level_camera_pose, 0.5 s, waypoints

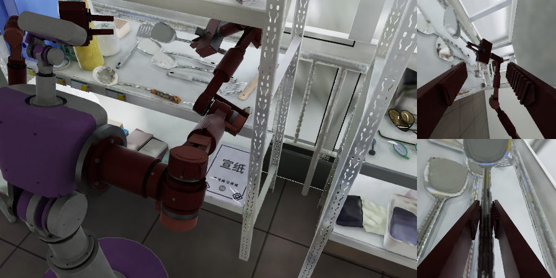R -56 793 1319, -64 59 49, 35 -35 87, 16. L -345 640 1183, 95 16 26, 22 -95 -23, 52. Base. Head 0 46. Camera 867, 0 71 70, 100 0 0
R486698580436559549535465587016 L414660546595516526522405477052 B500500500 E500500

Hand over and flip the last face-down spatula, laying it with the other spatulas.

R494704582448571547549480585000
